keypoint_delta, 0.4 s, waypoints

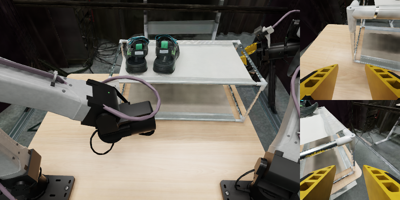R 377 409 643, -82 41 40, 47 7 88, 54. L -128 427 373, -21 55 81, 98 7 20, 54. Camera 548, -1 72 69, 100 2 0

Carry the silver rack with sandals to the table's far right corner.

R528497492501505500503492509 L510491478505476515498492506
